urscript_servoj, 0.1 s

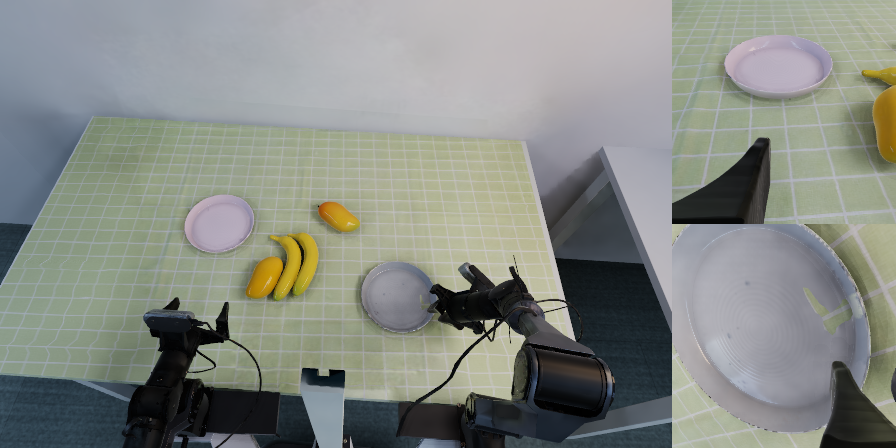R joints -8 81 -27 46 40 -12, 225 -232 49, 20 39 -90, -47 -77 -44, 27. L joints -4 0 2 0 22 -2, 176 291 126, 93 -3 -37, -3 -100 0, 100. Camera -120 0 952, 53 2 -85, 6 -100 2
servoj([-0.1360, 1.4051, -0.4792, 0.8055, 0.6909, -0.2104]) # right
rq_move(187) # right
servoj([-0.0636, 0.0057, 0.0355, 0.0053, 0.3856, -0.0305]) # left
rq_move(0) # left

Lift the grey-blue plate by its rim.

servoj([-0.1039, 1.4344, -0.4544, 0.8513, 0.6257, -0.2474]) # right
rq_move(190) # right
